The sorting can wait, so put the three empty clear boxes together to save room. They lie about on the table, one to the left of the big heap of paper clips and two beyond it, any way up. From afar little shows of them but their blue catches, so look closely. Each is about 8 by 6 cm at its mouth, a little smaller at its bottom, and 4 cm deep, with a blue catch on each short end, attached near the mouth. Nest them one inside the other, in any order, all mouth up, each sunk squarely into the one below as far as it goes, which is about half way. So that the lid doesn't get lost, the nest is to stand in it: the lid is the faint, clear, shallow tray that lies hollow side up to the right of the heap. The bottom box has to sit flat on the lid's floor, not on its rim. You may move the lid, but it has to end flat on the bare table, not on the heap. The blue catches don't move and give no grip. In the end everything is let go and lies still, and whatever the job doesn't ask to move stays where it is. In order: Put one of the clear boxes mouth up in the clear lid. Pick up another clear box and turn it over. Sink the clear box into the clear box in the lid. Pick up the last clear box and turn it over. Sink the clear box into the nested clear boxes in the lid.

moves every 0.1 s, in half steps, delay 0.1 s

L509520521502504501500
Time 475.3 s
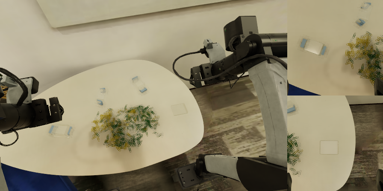C557 R556606329487589543597502525098 L422604293488588546597499526098

L517540542506510500500
L516542546506510500500
L516538556512510503500
L514530566518510503500
L515530563516510502500
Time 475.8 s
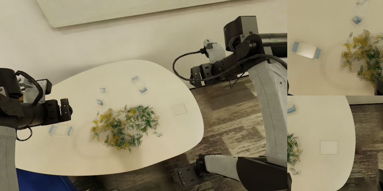C557 R556606329487589543597502525098 L425613298492588546598499519098

L515534567518510503500
L517536574518510503500
L517536568517510501500
L518538572517510501500
L518540577517512501500
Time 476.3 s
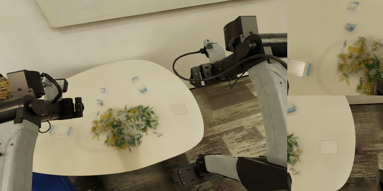C557 R556606329487589543597502525098 L429622308495586551599500511098

L516530565515510500500
L519534569515510500500
L520536571518512499500
L520530560516512498500
L521536563516512498500
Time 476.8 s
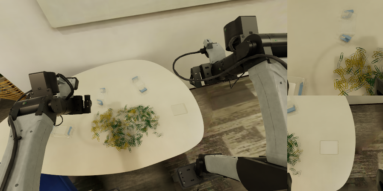C557 R556606329487589543597502525098 L432632318497583555600500504098

L524536568517514501500
L524532566515514500500
L524542568513514499500
L520540567513512499500
L520540562513512499500
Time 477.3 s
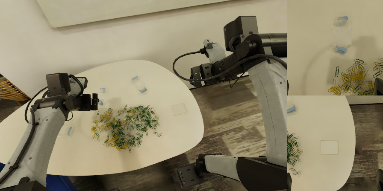C557 R556606329487589543597502525098 L435641328501581558600500499098

L516528550512510498500
L512520544511508500500
L510516539511506500500
L511518535509506499500
L511520531506506500500
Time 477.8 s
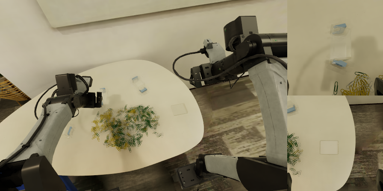C557 R556606329487589543597502525098 L436647335503579561600500496098

L509518525504504500500
L510516524504504500500
L508514523
L506514522
L507512520
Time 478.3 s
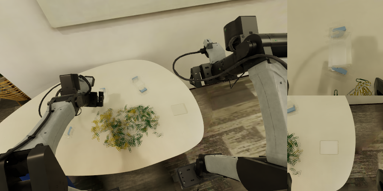C557 R556606329487589543597502525098 L437651338503579561600500495098

L506506516
L507502514
L506500511
L506500511
L505502509
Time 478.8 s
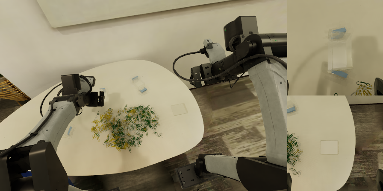C557 R556606329487589543597502525098 L437652340503579562600500494098

L505502509
L505502509
L505502509
L505502509
L505502509
L505502509
L505502509
L506502507
L504502506
L503500503
hold
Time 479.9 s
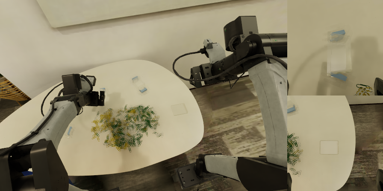C557 R556606329487589543597502525098 L438652341503578563600501494098

hold
hold
L502506516499500487500
L501512533498500473500
L499514549497500460500
L496508557500500454500
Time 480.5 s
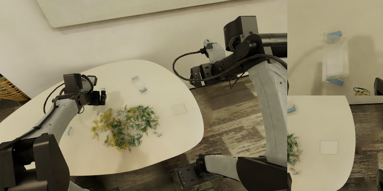C557 R556606329487589543597502525098 L439655344509579561600495492098

L494508550499498450500
L503516540498500447500
L510524528496500446500
L510528524498500447500
L538510514500500463500
